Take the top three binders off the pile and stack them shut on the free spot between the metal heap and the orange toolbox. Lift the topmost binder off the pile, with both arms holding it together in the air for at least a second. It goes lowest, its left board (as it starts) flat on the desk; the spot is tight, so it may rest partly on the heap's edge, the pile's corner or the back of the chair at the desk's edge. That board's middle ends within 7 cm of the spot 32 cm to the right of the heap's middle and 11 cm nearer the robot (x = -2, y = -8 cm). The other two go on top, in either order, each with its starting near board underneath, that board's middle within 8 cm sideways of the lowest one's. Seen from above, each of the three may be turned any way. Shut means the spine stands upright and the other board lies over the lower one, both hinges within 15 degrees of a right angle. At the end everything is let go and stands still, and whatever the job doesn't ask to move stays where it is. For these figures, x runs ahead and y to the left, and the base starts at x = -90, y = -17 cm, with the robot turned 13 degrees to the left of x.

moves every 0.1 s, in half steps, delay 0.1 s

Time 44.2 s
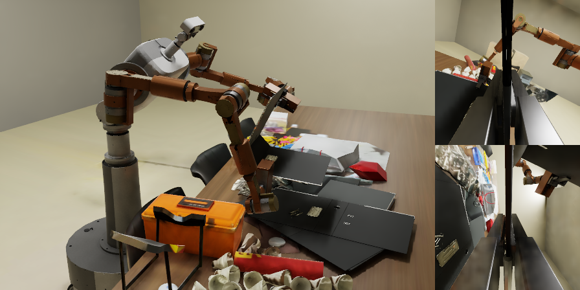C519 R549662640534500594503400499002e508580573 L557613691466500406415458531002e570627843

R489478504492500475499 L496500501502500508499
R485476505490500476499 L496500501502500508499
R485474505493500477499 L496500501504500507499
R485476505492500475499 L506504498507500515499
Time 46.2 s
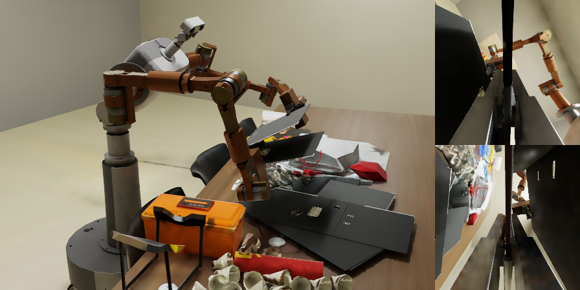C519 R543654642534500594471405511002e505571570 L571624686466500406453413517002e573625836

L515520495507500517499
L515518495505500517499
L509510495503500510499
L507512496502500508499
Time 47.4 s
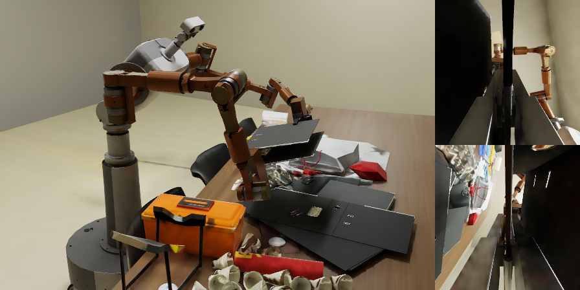C519 R543654642534500594471405511002e505571570 L577633684466500406476403509002e573626832

L504508499502500506499
L504508499504500505499
L504506499
L504506499501500504499
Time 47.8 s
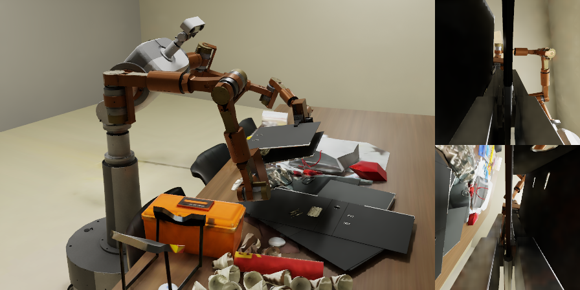C519 R543654642534500594471405511002e505571570 L578634683466500406481402507002e573626831

L503506497502500506499
L502504499
L502504499501500504499e504488499
L502506499e506486498
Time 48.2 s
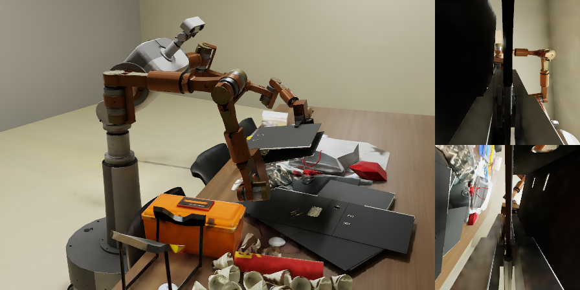C519 R543654642534500594471405511002e505571570 L579636683466500406484402506002e573626830

L504504499501500502499
L502502499501500502499
L502504499503500503499
L502504499
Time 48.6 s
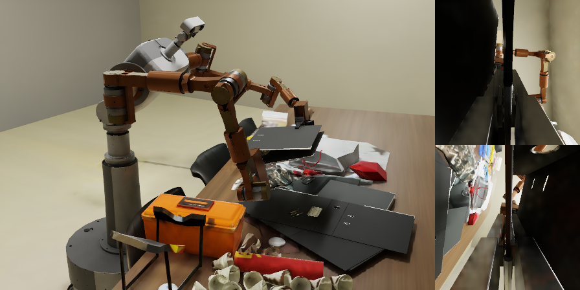C519 R543654642534500594471405511002e505571570 L579637683466500406486401505002e574624830

L502504499501500504499
L502504499
L502506499501500504499
L502504499
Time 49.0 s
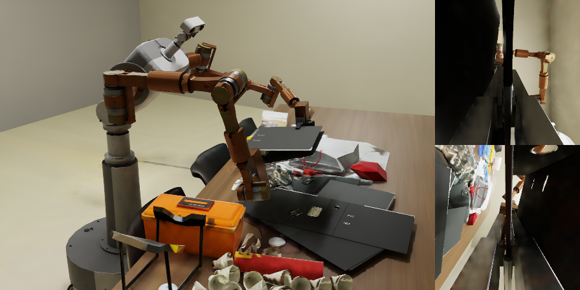C519 R543654642534500594471405511002e505571570 L580637683466500406488401504002e574624829

hold
Le504490501
Le504490501
hold
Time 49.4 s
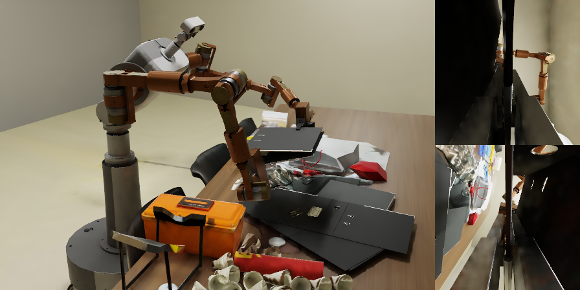C519 R543654642534500594471405511002e505571570 L580638683466500406489401504002e574624829

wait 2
L502500499
L503500497
L503498497
L504498499
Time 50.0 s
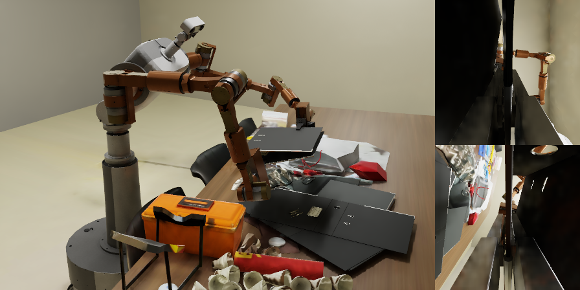C519 R544654642534500594471405511002e505571570 L580638683466500406489401504002e574623829

L506498498
L506498498
L504500499
L506500498
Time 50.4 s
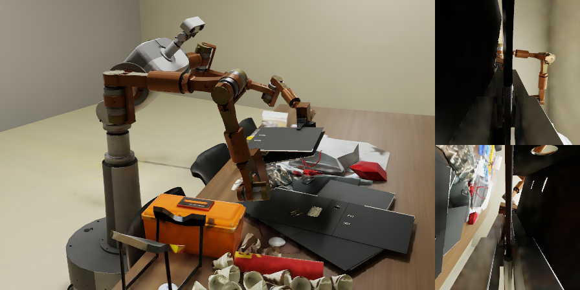C519 R544654642534500594471405511002e505571570 L581638682465500406489401504002e575623828

L506498498
L506498498e506486498
L506498498e505486496
L506498498
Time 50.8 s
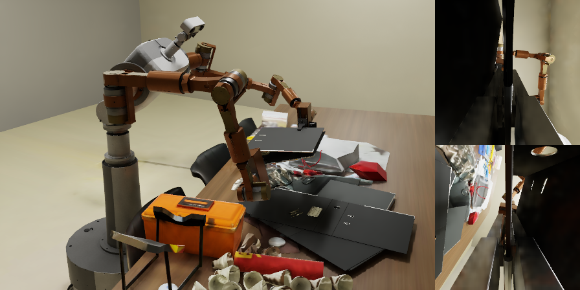C519 R544654642534500594471405511002e505571570 L581638682465500406490401504002e575622827

hold
hold
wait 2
L500494500500500500515
L500490500500500500515
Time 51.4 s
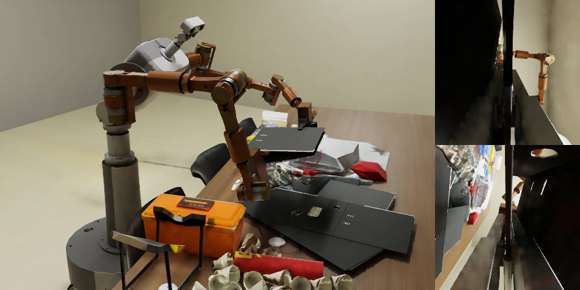C519 R544654642534500594471405511002e505571570 L582638682465500406489401504006e575621827

L504492511500500500506
L507498523
L508500527
L508500527
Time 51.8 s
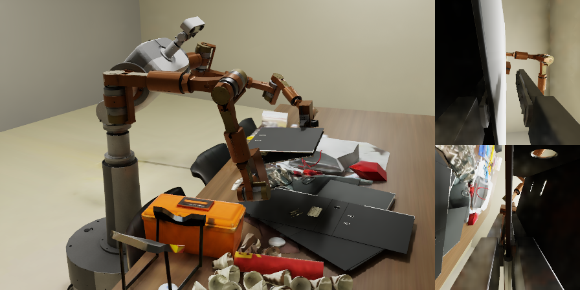C519 R543654642534500594471405511002e505571570 L584636684466500406489401504016e575620829

L508500527
L507500523
L507498523
L506498525
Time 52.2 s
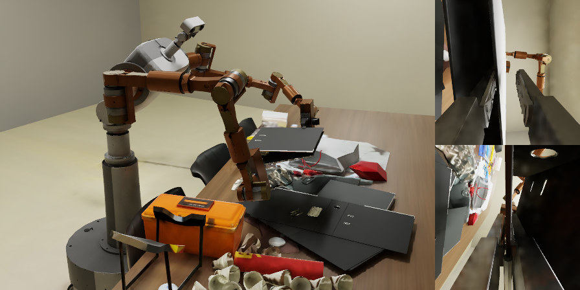C519 R543654642534500594471405511002e505571570 L586636690466500406489401504016e575619833

L507500527
L508500527e500484519
L508500525e502484518
L507500521
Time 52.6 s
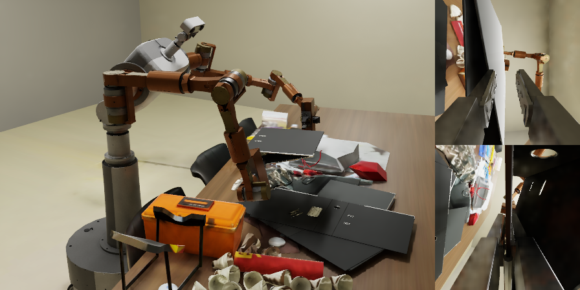C519 R543654642534501594471405511002e505571570 L588636695466500406489401504016e575618837

L496508514499500498506
L484516509498500494506
L480520509498500494500
L480520509498500494500
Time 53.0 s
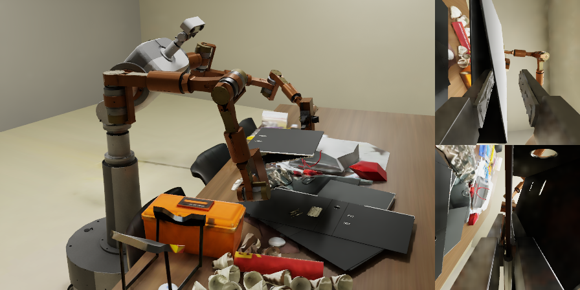C519 R543654642534501594471405511002e505571570 L587638698466500406486401505022e574618840

L480520509498500494500
L485514507
L485514507499500496506
L482518508498500494506
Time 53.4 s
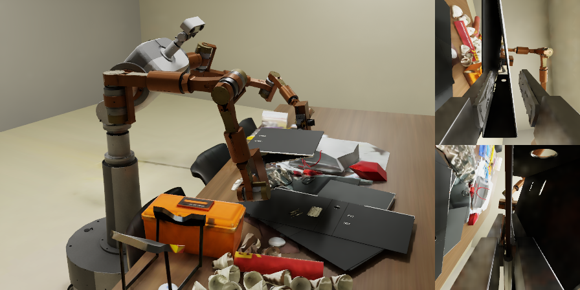C519 R543654642534501594471405511002e505571570 L583641700466500406482402506024e573621843

L480520509498502494500
L482520508498502494500
L482520508498500494500
L485514507
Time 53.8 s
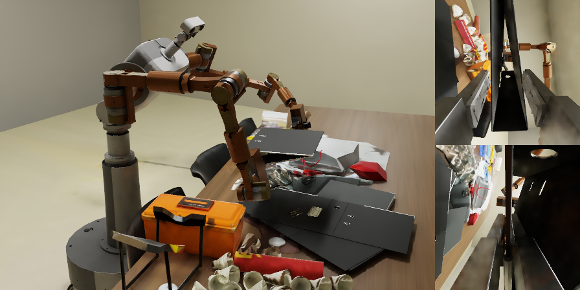C519 R543654642534501594471405511002e505571570 L579645701466500406477403508028e571623845

L483514507499500496507
L482518508498500494507
L480520509498500494500
L480520509498500494500
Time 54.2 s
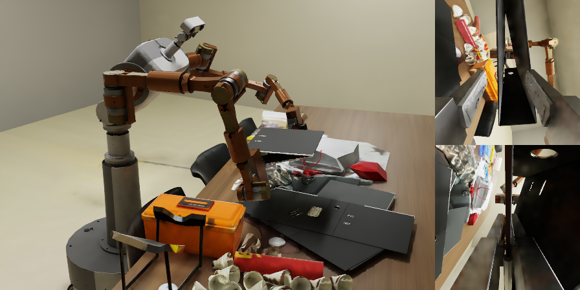C519 R543654642534501594471405511002e505571570 L576649703466500406473404510034e569626847

L480520509498502494500
L485514505
L489506493500500500495
L490500482500500500495
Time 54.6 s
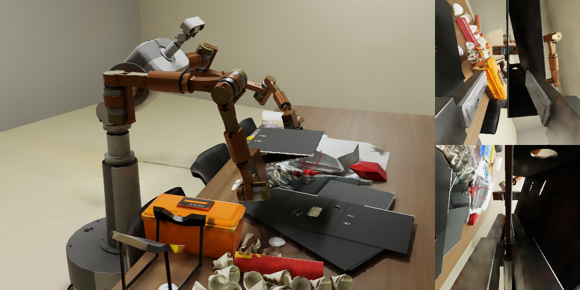C519 R543654642534501594471405511002e505571570 L573653704466500406470405510033e568628848

L491500478
L491498480
L493498483
L493500485
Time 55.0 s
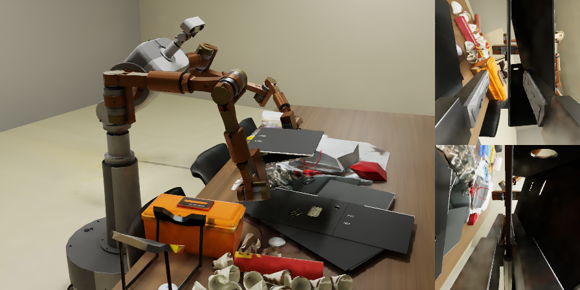C519 R543654642534501594471405511002e505571570 L571653700466501406470405510030e568629845

L494500487
L494500489500500500495
L494498489500500500495
L495498491
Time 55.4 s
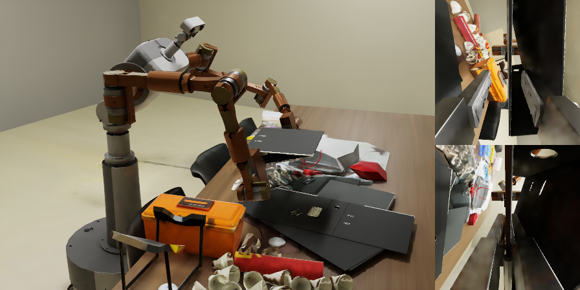C519 R543654642534501594471405511002e505571570 L570653697466501406470405510026e569630843

L495500491
L495500491
L496498493
L496500493
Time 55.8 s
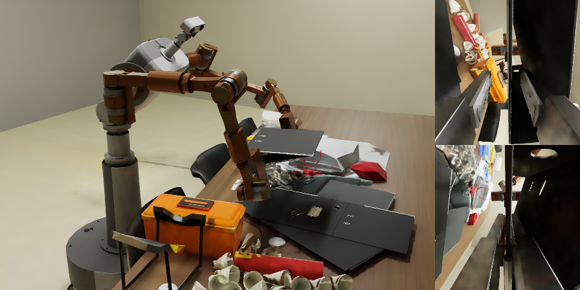C519 R543654642534501594471405511002e505571570 L569653695466501406470405510025e569630842

L496500493
L496498495
L497498497
L496500495
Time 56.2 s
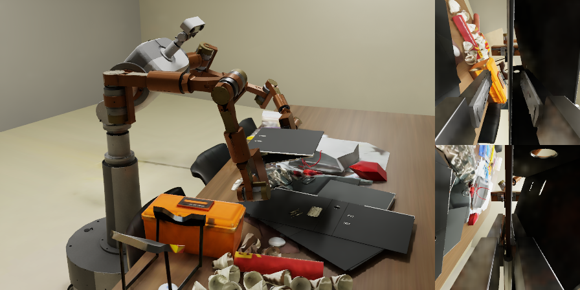C519 R543654642534501594471405511002e505571570 L569653694466501406470405510025e569630841

L496500495
L497498497
L497498497
L496500495
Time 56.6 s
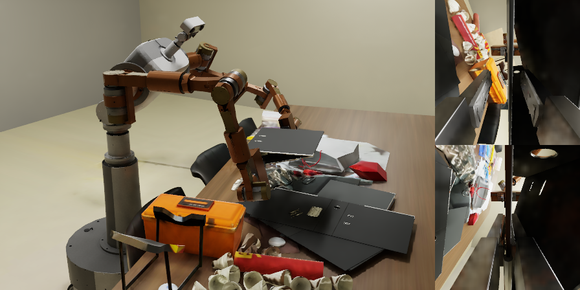C519 R543654642534501594471405511002e505571570 L568653693466501406470405510025e569631840

L498500494
L496500495
L497498497
L497498497
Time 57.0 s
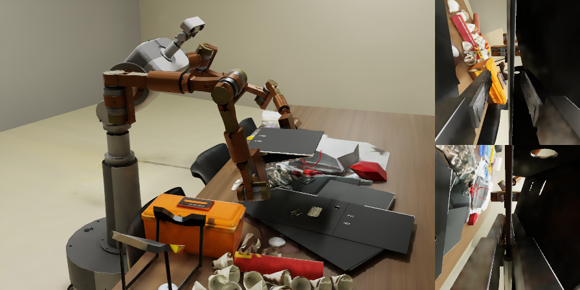C519 R543654642534501594471405511002e505571570 L568653692466501406470405510025e569631839

L497500497
L497500497498500501475
L499500498500500500475
L498500501501500502495
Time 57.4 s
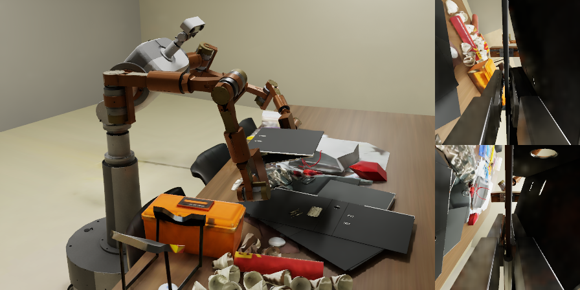C519 R543654642534500594471405511002e505571570 L568652691466500406470405511003e569631839

hold
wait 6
R500498500500500500519
R500498500500500500519
R500498500500500500508
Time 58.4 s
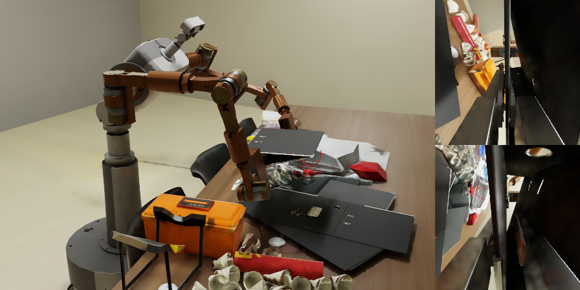C519 R543653642534500594471405511016e505570570 L568653691467500406471405510002e569631839

R500500500
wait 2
R496500487
R492500475
R490500476
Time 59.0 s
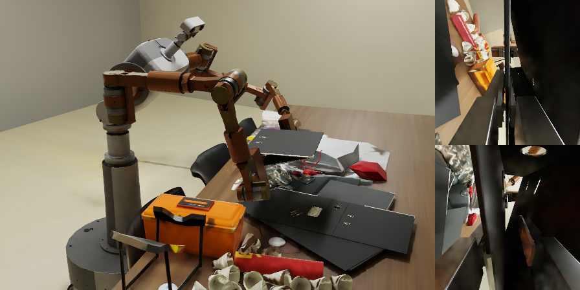C519 R543653641533500594471405510020e505570570 L568653691467500406471405510002e569632839

R492500482
R492500482
R492500475
R491500471
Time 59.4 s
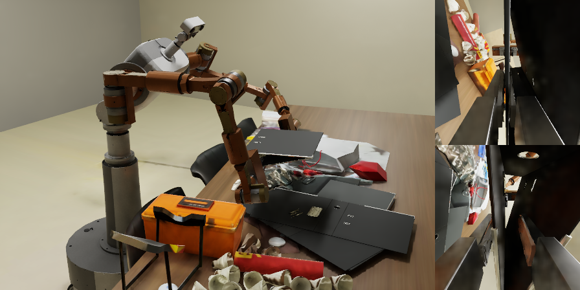C519 R541653637533499594471405510020e504570567 L568653691466500406471405510002e569632839

R490500474
R490500474
R492500473
R493500477
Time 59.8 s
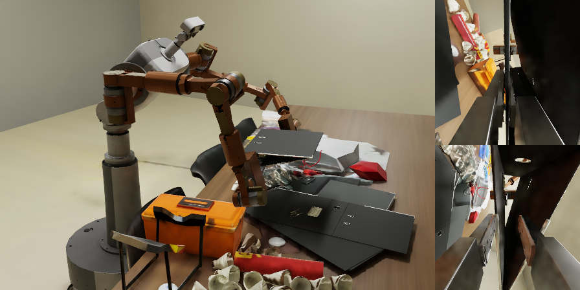C519 R539653631533499594471405510020e502570565 L568654691467500406470405510002e569632839

R500502485499500504500 L488502502502502499499
R506504494501502508500 L478506505504500501499
R507506496501504508500 L475506508
R507506496501502508500 L475508508503500503499
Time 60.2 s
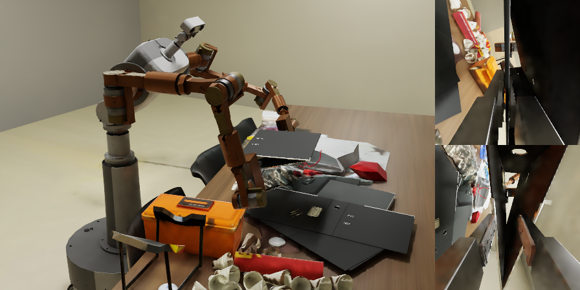C519 R539653628534500594474404509020e501570564 L565655692467502406471405508002e569631840

R507504496501502508500 L475508506505500503499
R507504496501502508500 L475508506504500501499
R507506496501502508500 L475508508505500503499
R507504496501502508500 L479506507
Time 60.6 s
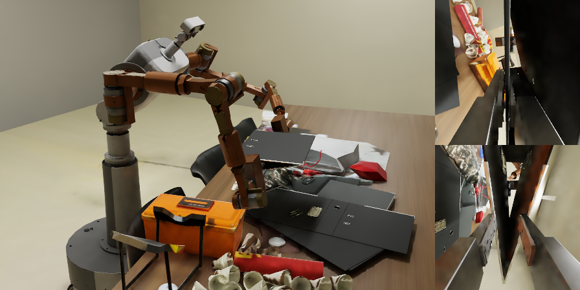C519 R541654627536501593481402509020e501570564 L559657694467505406472404505002e568632843

R507504496501502508500 L478506505503500501499
R507506496501504508500 L477508505504498501499
R507506496501504508500 L475508506504498501499
R507504496501502508500 L475508508505500503499
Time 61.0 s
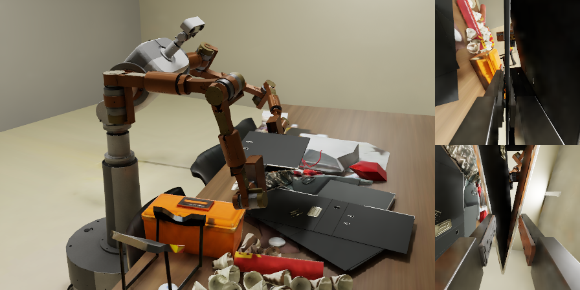C519 R543655626538503593487401509020e502570564 L554659695468507406473404502002e567633845

R509504495499502509500 L475508508
R509504495501502508500 L475508506504500501499
R507504496501502508500 L475508506505500503499
R505506496501502508500 L479506507
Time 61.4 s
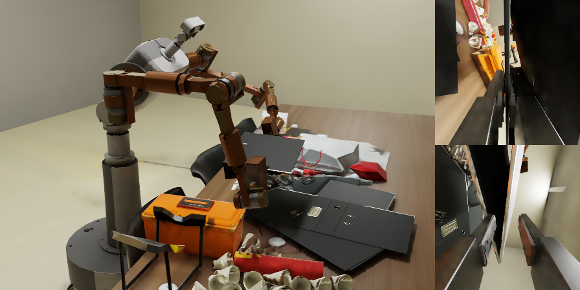C519 R544656625539505592494401508020e502569564 L549661696467510406475403498002e566633847

R507504496501502508500 L478506505504500501499
R507504496501502508500 L475508506505498503499
R507504496501502508500 L475508508505498503499
R507506496501504508500 L473508507
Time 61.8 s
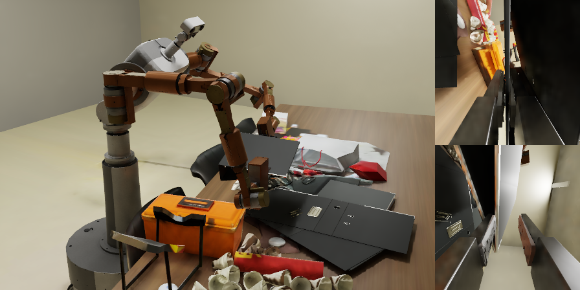C519 R545657625540507591501400507020e502569565 L544662698468513406476403495002e565634849

R509506495501504510500 L475506506503500501499
R509504495501502510500 L475510506505500503499
R507504496499502509500 L475508506
R505504496498502507500 L477506507503500501499
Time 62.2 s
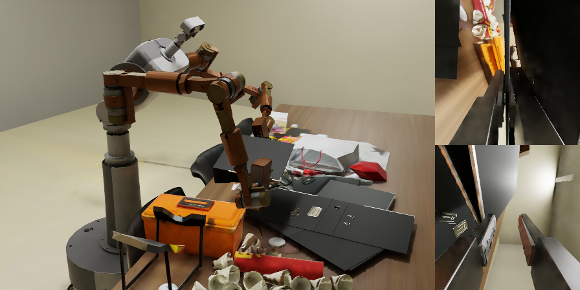C519 R547658624541509591508401507020e502569566 L539664699468515406477403492002e564635850

R505504496500502506506 L477508507505500503499
R507504496501502508506 L477508505
R509504495501502510500 L475508506504500501499
R509506495501502510500 L475508508505498503499
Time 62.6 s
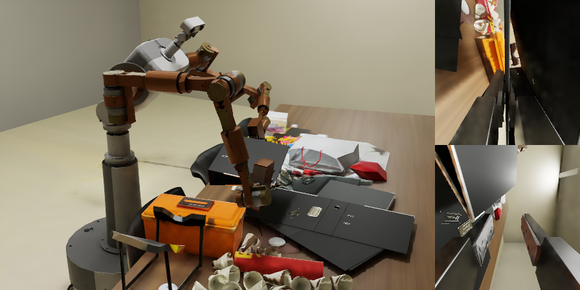C519 R549659623542512590515401506026e503568566 L534666700469518407479403489002e562636852

R507506496501504508500 L475506506505500503499
R507504496501504508500 L473510507
R507504496501502508500 L475506506503500501499
R507504496500502506500 L479506507504498501499
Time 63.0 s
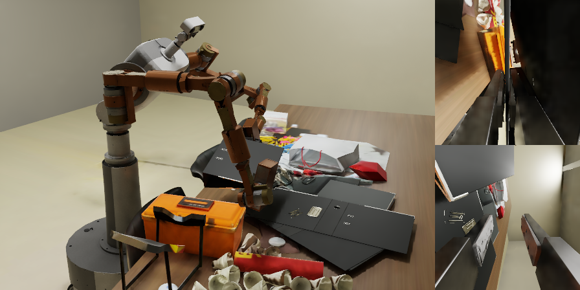C519 R551660622543514589521402505026e503568567 L529668702469520407480403485002e561637853

R507506496501502508500 L477506507504498501499
R507506496501502510500 L475508506503500503499
R507504496501502508500 L473510507503500503499
R507504496501502508500 L475508506504500501499
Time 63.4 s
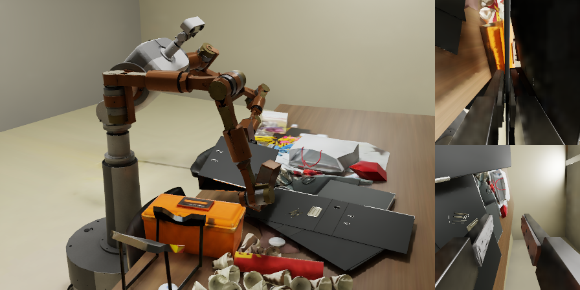C519 R552661621544516589528404504026e504568568 L523670703469523408482403482002e560639853

R507506496501502508500 L473508507504500501499
R507506496499502509500 L475508506505500503499
R509504495499504511500 L475508506
R507502496501502508500 L479506507503500501499
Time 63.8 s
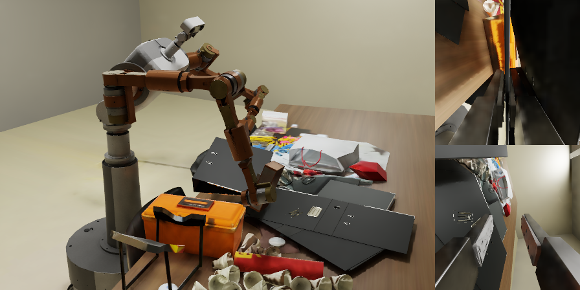C519 R554662620544519588534406503026e504567569 L518672705469526408483404479002e558641854

R507504496500502506500 L477508507504500501499
R507506496501502508500 L477510505504500501499
R507506496501502510500 L475510506503500503499
R509506495501502508500 L475510506503498503499
